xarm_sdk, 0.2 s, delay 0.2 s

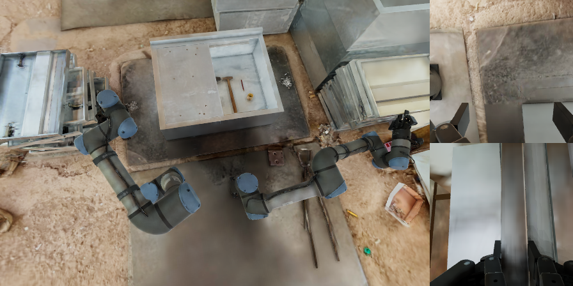R 263 -1165 417, 90 -43 6, 9 7 -99, 30. L 323 338 354, -5 7 -100, 100 -2 -5, 86. Camera -110 -13 1374, 30 -9 -95, -11 -99 5
right.set_servo_cartesian([263.4, -1165.5, 417.1, -86.8, 5.7, -115.1])
right.set_gripper_position(287)
left.set_servo_cartesian([322.9, 337.6, 354.2, -177.3, -3.9, 88.7])
left.set_gripper_position(836)

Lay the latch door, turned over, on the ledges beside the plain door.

right.set_servo_cartesian([240.3, -1167.6, 415.9, -86.6, 5.8, -115.2])
right.set_gripper_position(0)
left.set_servo_cartesian([323.1, 337.6, 354.2, -177.4, -3.9, 88.6])
left.set_gripper_position(839)
